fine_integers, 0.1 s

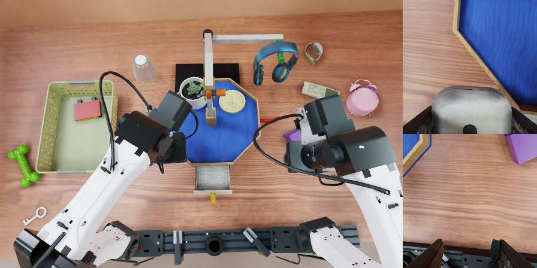R 189 -191 214, 15 12 -98, 1 -99 -12, 44. L 220 120 182, 12 -3 -99, 6 -100 4, 57. Camera 33 31 895, 32 0 -95, -2 -100 -1
18858,-19072,21383,-30109,-35,-2355,4380,22022,11989,18199,30980,1019,1817,5680

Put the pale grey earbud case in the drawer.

18869,-19069,21385,-30108,-34,-2352,4364,20603,9190,18655,30948,1173,2018,1616
